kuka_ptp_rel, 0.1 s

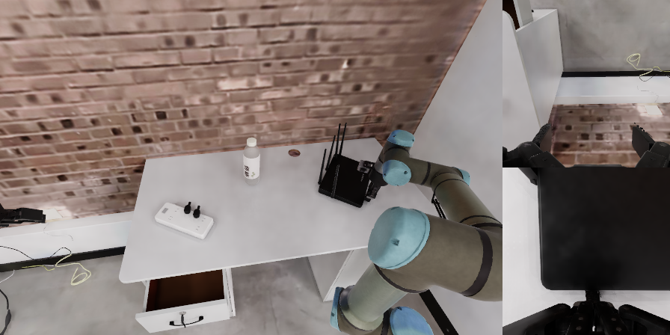R joints 57 -92 110 -108 -88 97, 462 -600 16, 3 3 -100, 78 -63 0, 1. L joints 71 -126 111 -103 -82 -15, 376 529 241, 48 -2 -88, 2 100 -1, 88. Camera -117 -16 817, 72 -12 -69, -16 -99 0

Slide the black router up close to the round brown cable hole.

R: PTP_REL {A1 0.19, A2 0.07, A3 -0.09, A4 0.06, A5 0.20, A6 0.80}
R: GRIP(0.0)
